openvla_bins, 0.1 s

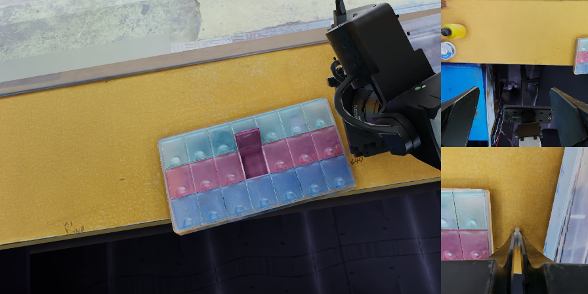R 174 -18 739, -2 -12 99, 97 -25 -1, 7. L -300 -52 487, 0 -11 99, 99 -16 -2, 87. Camera 712, -10 -38 -92

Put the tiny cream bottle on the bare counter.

128 128 128 128 128 128 61 128 128 128 128 128 128 255
